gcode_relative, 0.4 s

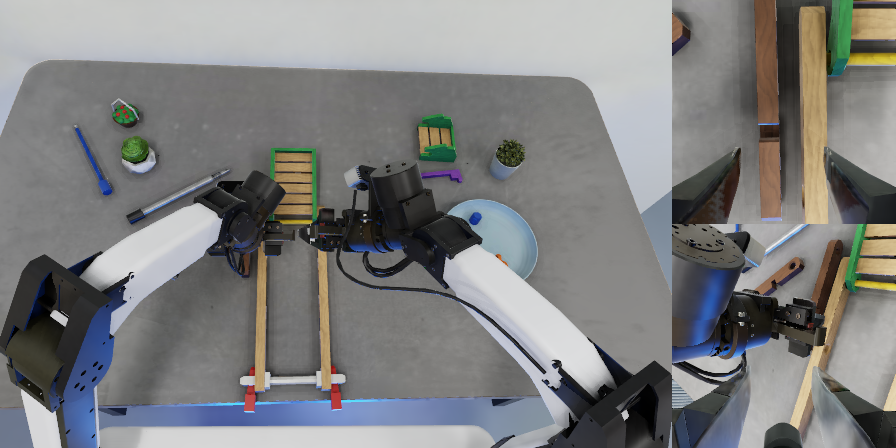R 338 -19 195, 28 72 -64, 32 -70 -64, 36. L 387 96 50, 30 1 -95, 4 -100 0, 51. Camera 3 -1 842, 48 -7 -88, -1 -100 8

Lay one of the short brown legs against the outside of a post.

T1 G91 G1 X0.0 Y0.0 Z0.0 A0.0 B0.0 C0.0 S36.0
T2 G91 G1 X11.8 Y-10.4 Z-0.7 A-0.1 B0.7 C0.2 S68.1
